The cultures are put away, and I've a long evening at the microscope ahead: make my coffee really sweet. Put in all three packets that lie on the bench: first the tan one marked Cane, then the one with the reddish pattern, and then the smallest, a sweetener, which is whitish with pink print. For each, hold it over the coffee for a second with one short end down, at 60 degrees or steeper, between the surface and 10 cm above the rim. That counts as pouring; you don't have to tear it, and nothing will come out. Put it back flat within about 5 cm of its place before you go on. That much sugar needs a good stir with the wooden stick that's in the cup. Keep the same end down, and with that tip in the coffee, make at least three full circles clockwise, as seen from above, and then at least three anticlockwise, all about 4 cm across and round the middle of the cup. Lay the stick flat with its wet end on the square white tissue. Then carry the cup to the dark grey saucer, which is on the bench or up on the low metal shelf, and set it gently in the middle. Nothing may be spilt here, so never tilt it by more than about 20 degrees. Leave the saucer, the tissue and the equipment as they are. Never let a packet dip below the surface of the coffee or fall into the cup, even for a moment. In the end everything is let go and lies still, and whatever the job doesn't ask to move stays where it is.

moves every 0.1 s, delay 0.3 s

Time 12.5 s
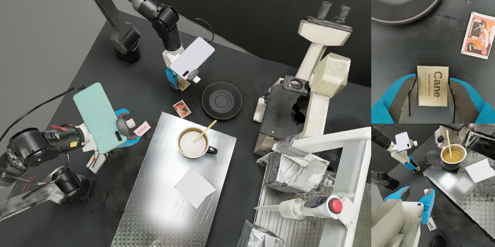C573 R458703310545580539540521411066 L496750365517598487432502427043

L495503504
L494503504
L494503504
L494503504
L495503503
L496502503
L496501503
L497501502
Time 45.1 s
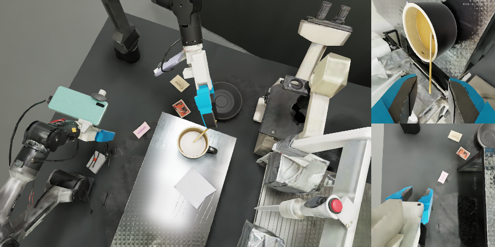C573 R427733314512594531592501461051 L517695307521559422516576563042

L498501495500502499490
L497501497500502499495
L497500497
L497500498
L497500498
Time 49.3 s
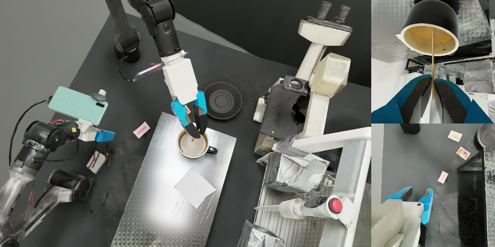C573 R427733314512594531592501461051 L507685297528563427587516547002

L502486498497500496499
L502487498497500497499
L502490499497500498499
L501495499
hold
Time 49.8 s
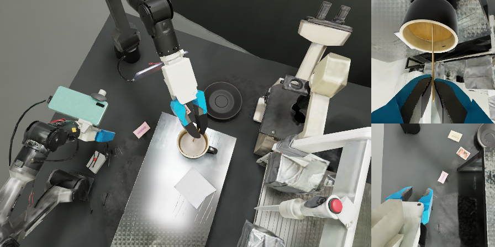C573 R427733314512594531592501461051 L508683297530561427587514547002

hold
L499503500
L499503500
L499504500
L500503501
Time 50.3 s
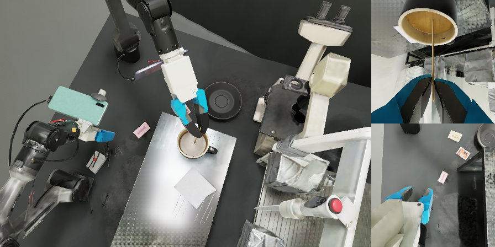C573 R427733314512594531592501461051 L508680296531559425588513547002

L500503501
hold
hold
hold
hold
hold
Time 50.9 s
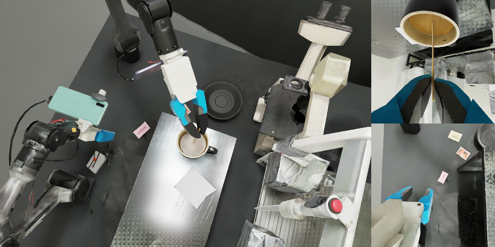C573 R427733314512594531592501461051 L508681296530559425588513546002

L495500496
L489500493
L487500501
L486500510
L497499517
L507499519
L516500515
L521502511
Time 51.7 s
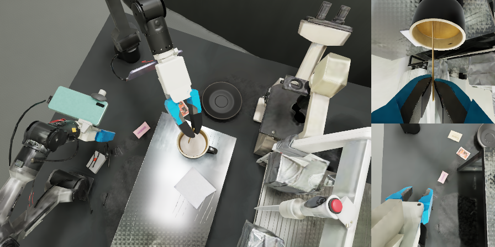C573 R427733314512594531592501461051 L504681297530559425588513546002

L520503501
L519504492
L514503482
L509504477
L499503477
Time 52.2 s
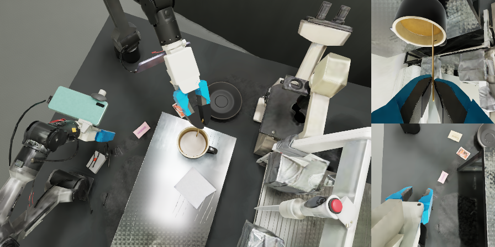C573 R427733314512594531592501461051 L511680301532558425588513547002

L490504477
L483503483
L480501488
L480500498
L480500507
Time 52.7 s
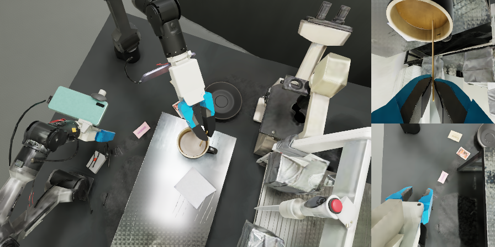C573 R427733314512594531592501461051 L512681293530559425588513546002

L486500516
L492499521
L502499522
L510499521
L518500516
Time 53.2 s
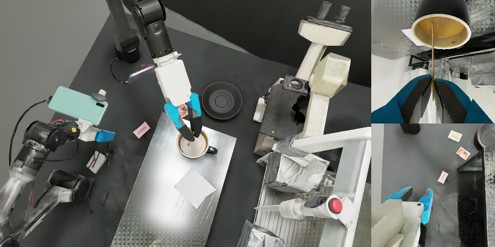C573 R427733314512594531592501461051 L503681295530560426588513546002

L520502510
L519503500
L519503491
L514503483
L509504478
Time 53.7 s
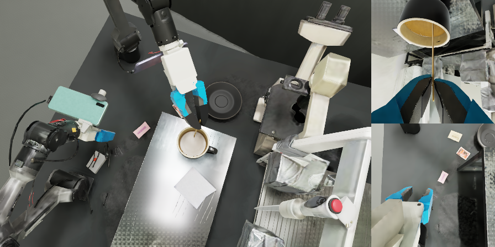C573 R427733314512594531592501461051 L509680302532558425587513547002

L499504477
L491504477
L483502483
L480500488
L481499498
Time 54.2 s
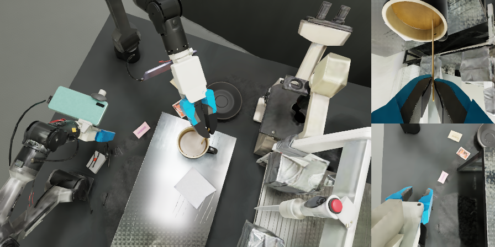C573 R427733314512594531592501461051 L513680295531559425588513546002

L481499507
L486499516
L491499521
L502499522
L509500522
